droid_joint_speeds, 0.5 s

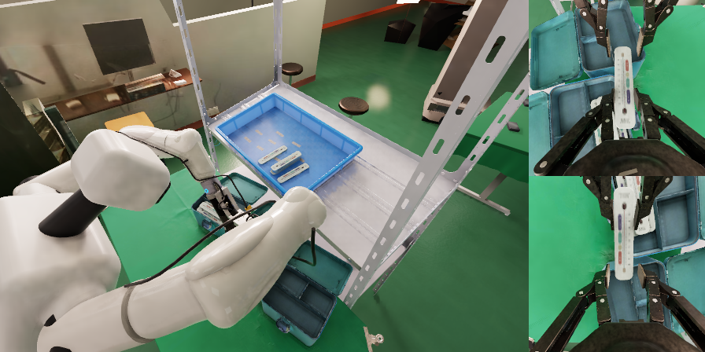R joints 153 -60 -139 51 -33 -82 2, 420 -228 218, -1 24 -97, 100 5 0, 44. L joints -120 77 77 -73 76 66 -60, 417 -155 203, 4 -66 -75, -100 -6 0, 30. Camera 178 -517 1047, 44 54 -72, 77 -64 0

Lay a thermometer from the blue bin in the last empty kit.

[-0.02, -0.02, -0.10, 0.09, 0.07, 0.15, -0.01, 0.57, 0.00, 0.00, 0.00, 0.00, 0.00, 0.00, 0.00, 0.81]
